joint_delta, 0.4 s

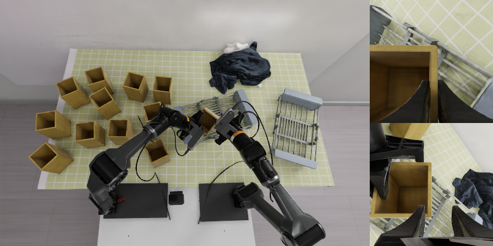R joints 26 56 -49 -10 34 -28, 284 -185 246, 74 24 -63, 62 -60 51, 31. L joints -43 109 -93 -30 53 106, 276 -112 161, 5 -58 -81, -64 60 -47, 6. Camera 3 0 982, 35 -5 -94, -4 -100 4

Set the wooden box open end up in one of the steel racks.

R500501501498497500499 L501494491500491508494
